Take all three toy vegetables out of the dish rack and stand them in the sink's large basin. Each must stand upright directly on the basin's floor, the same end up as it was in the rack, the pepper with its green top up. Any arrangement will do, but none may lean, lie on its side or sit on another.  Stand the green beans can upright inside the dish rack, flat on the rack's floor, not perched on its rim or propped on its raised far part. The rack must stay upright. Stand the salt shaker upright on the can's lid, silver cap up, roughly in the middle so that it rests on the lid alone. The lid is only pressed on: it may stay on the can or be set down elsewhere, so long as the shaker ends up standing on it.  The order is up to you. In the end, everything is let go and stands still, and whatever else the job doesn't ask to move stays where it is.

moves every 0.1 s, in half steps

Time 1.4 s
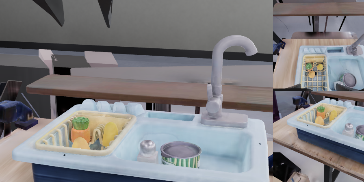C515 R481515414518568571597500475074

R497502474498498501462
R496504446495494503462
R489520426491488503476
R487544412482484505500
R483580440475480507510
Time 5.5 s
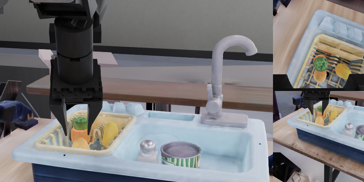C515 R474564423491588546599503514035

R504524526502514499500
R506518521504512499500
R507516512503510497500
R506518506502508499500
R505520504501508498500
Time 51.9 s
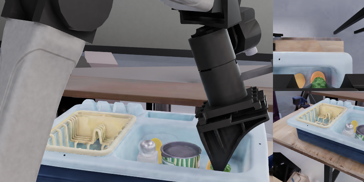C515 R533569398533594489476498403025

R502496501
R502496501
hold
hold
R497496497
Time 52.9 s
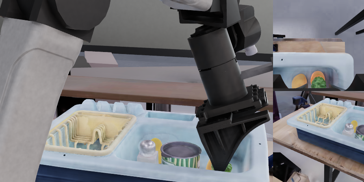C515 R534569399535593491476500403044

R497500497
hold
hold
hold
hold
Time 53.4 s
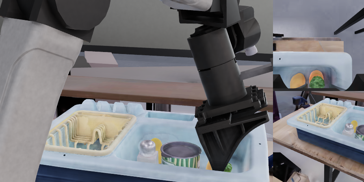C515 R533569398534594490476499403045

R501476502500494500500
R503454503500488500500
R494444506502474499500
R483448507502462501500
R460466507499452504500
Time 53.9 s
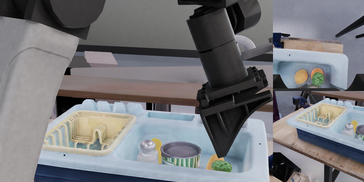C515 R533561399536593494485500401045

R447478515499448504500
R440490519499446504500
R438500519499446504500
R459504517501460504500
R469506518503464503500
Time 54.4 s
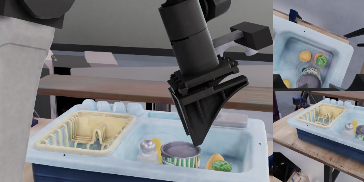C515 R523558401535594502512498401045

R475506520504468501500
R472506516504470501500
R473502519504472501500
R478502518504476499529
R480504517504478499529
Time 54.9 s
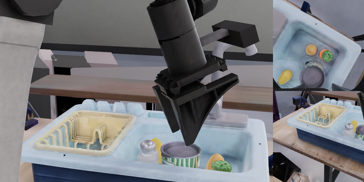C515 R519558402534594508527498404057

R479506514504478501518
R479506514504478501500
R483504514504482501500
R488504513504486501500
R492504512504492501500
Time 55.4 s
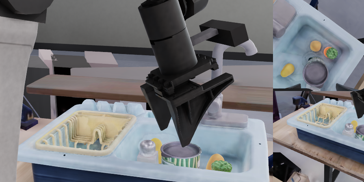C515 R516558403533594511537498407074

R495506509504494501500
R495506509504494501500
R495506509504494501500
R495504509504496501500
R498502508
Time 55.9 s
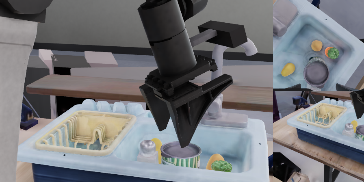C515 R515558404532594512538499408074

R498502506
R499502504
hold
hold
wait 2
R514516502
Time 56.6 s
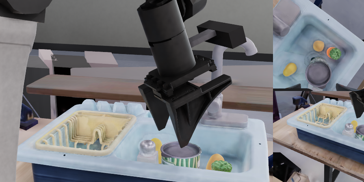C515 R515559405532594514539500408074

R524528505
R531536507
R531542507
R532544506
R521546500495502503500
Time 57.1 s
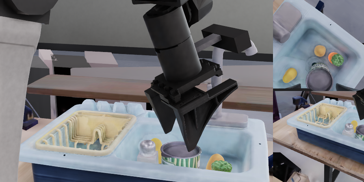C515 R518561407534593516540501408074

R511544499494500505500
R505542497496500505500
R504540499
R504540499
R504536499
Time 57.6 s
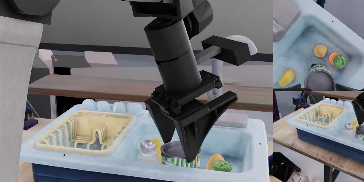C515 R518566406532593516541501409074

R506530500
R506524500
R506520500
R505520497495504503500
R505520497495502503500
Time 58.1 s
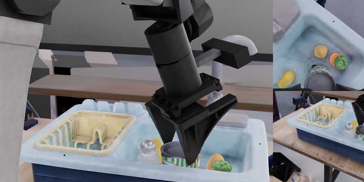C515 R518567407533593516541502409074

R503520497495502503500
R503514497
R503508497
R503502497
R503500497
R503500497
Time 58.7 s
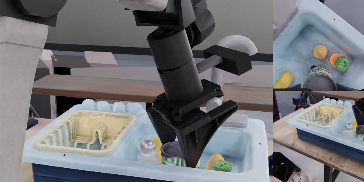C515 R519569407531594514540500409074

hold
hold
hold
R501500498500502500460
R501500498500502500460
R500500500500500500460
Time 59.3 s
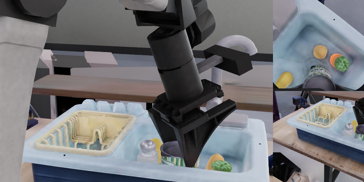C515 R519569407531594515540501408061

R501500498498500499460
R501500498498500499460
R501500498498502499460
R501468498
R501436498
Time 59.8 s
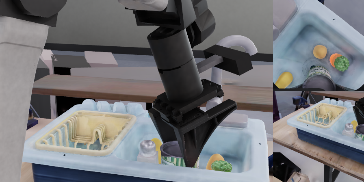C515 R519568406531594514540500408061

R501396498
R500368500
R495384494
R488416484494500505490
R482462476489500507490
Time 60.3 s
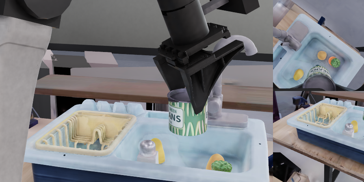C515 R521547410536592519540503408061

R480490475489500509490
R485498481491500508490
R491494489494500505490
R495492494
R496490499
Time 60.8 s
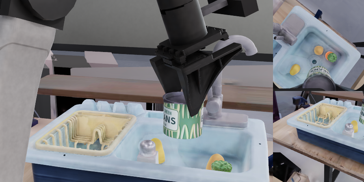C515 R519548407532594513540499408061

R498488499
R498492501
R498496501
R499498502
R499498502
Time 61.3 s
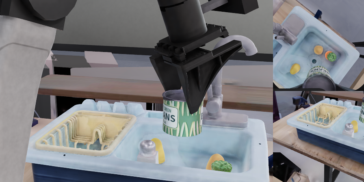C515 R519547406531594513540499408061

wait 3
R474498509
R449498518
R428498522
R409498522
R407496515
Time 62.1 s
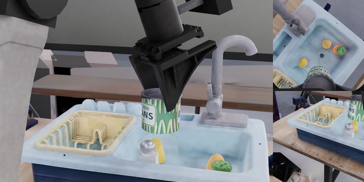C515 R511547411531594513541499409061

R413492511502506499490
R415492510503506497490
R416492508501506498490
R417494510501506498490
R417496510501508498490
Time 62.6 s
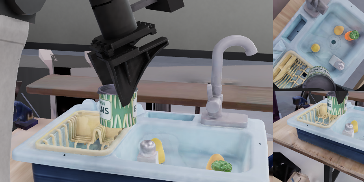C515 R493547416531594514542500409061

R422506509501508498490
R426518511501508498490
R446544504501506498490
R465564500498506499490
R485552500501506498490
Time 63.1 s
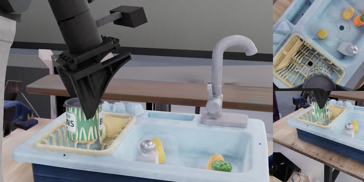C515 R479553418531594511541497409061

R497538510507504496490
R502532515512502495490
R499536510509502497490
R498530508509500497490
R499514510511500497490
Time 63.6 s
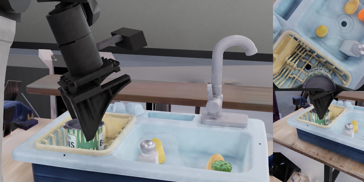C515 R479563417532594509539495408061

R499510510511498497490
R498506508509498497490
R498508506507498496490
R497510503507498498490
R497512503507498498490
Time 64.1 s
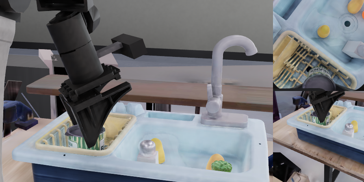C515 R479566418532594510539497408061

R498510501507498498490
R498502501507498498490
R497500503505498497490
R497500503
R497500503
R497500503
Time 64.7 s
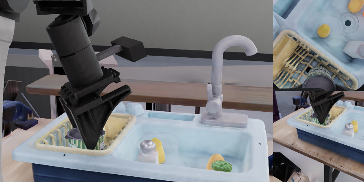C515 R479567418532594511539497408061

R497500503
hold
hold
hold
R498500501502500501514
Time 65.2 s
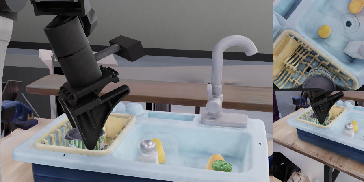C515 R479567418534593513539498408061

R498500499501500502514
R498498499501500502514
hold
R497498495
R498498493
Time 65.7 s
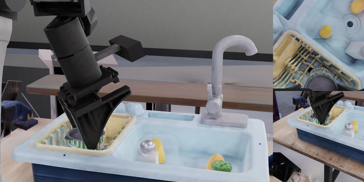C515 R479567419533593514539500408074

R498498493
R500466494
R500434494
R514414488498492499500
R527412481501486498500
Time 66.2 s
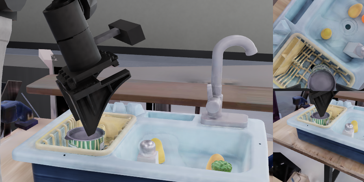C515 R479558420533593516541502409074

R545442455496480499500
R563468438492478500500
R572486434492476500500
R569502438490474499500
R546508460492476500500
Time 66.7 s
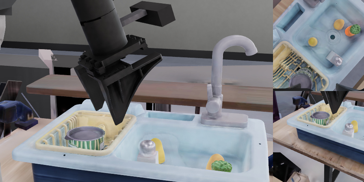C515 R491552409531594518549500413074

R540506473496478499471
R537504480500480500471
R537502480500482500484
R537500480501486498506
R526500489501486498500
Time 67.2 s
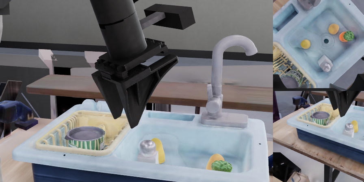C515 R497552404528594519556500417046

R519502491501488498500
R521502492501490498500
R522502490501492498500
R524502489501492498500
R522502490501492498500
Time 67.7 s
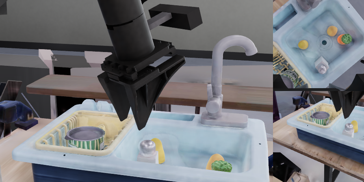C515 R500552402527594521560501420045

R519502491501494498500
R516502495
R511502497
R509502499
R509502499
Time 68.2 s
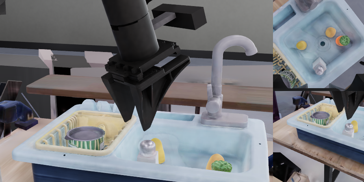C515 R501552401527594522561501421045

R509502499
R509502499
R507502498
R504502499
hold
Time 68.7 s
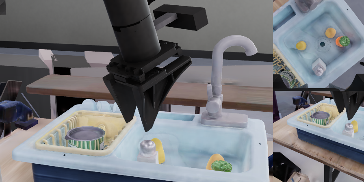C515 R502552401527594522562501421045

hold
hold
R510516507
R519530512
R524538516
R523540520
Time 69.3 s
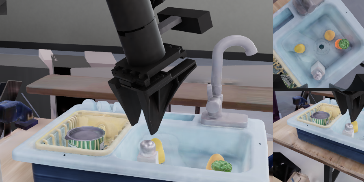C515 R504554402528593523561501421045

R519540520
R510538514
R506536508
R501536504
R501534504
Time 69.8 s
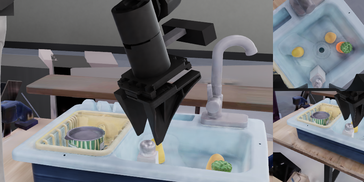C515 R506559403529593523562501421045

R499534504
R501530504
R501524504
R501516504
R501514504
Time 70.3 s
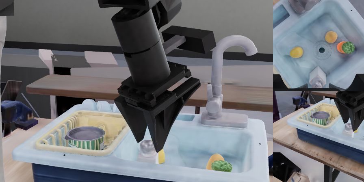C515 R506561403529593523562501421045

R499514502
R499514502
R498512499
R498508499
hold
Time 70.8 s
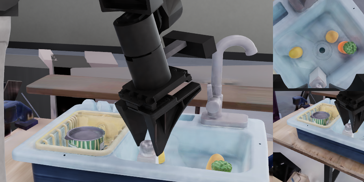C515 R506563404528593522562500421045

hold
hold
R500500500499500502460
R500500500499500502460
R500500500500500500469
R501498498498500499480
